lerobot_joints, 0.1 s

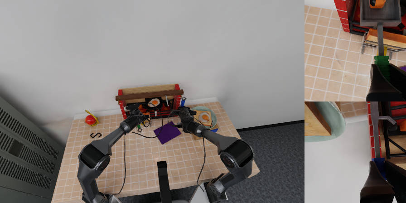R joints 26 92 -55 -84 32 -75, 431 -206 203, 85 -13 -50, 16 99 3, 18. L joints -39 107 -88 27 58 -64, 393 86 166, 48 9 -87, 21 -98 2, 18. Camera -121 14 939, 65 -4 -76, -10 -99 -3
{"right_j1.pos": 25.8, "right_j2.pos": 91.8, "right_j3.pos": -54.8, "right_j4.pos": -83.9, "right_j5.pos": 32.2, "right_j6.pos": -75.2, "right_grip.pos": 19, "left_j1.pos": -38.8, "left_j2.pos": 107.1, "left_j3.pos": -88.1, "left_j4.pos": 27.4, "left_j5.pos": 58.1, "left_j6.pos": -63.8, "left_grip.pos": 19}

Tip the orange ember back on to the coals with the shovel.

{"right_j1.pos": 26.0, "right_j2.pos": 93.2, "right_j3.pos": -55.1, "right_j4.pos": -85.0, "right_j5.pos": 32.1, "right_j6.pos": -74.4, "right_grip.pos": 0, "left_j1.pos": -38.7, "left_j2.pos": 107.4, "left_j3.pos": -88.0, "left_j4.pos": 28.5, "left_j5.pos": 57.6, "left_j6.pos": -63.9, "left_grip.pos": 0}
